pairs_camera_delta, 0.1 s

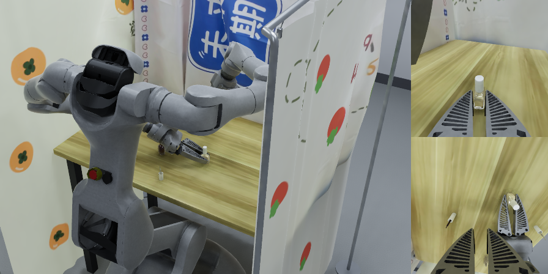R -12 -64 2082, -38 66 65, -26 60 -76, 28. L -3 80 2070, 85 49 17, -17 56 -81, 26. Camera 1278, 0 -82 -57

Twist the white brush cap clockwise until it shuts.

R: position x=+2 y=+14 z=-30 rotation rx=-0.5 ry=-4.7 rz=-16.8 grip=+7 | L: position x=-1 y=+3 z=-1 rotation rx=+0.1 ry=+0.3 rz=+0.2 grip=-26
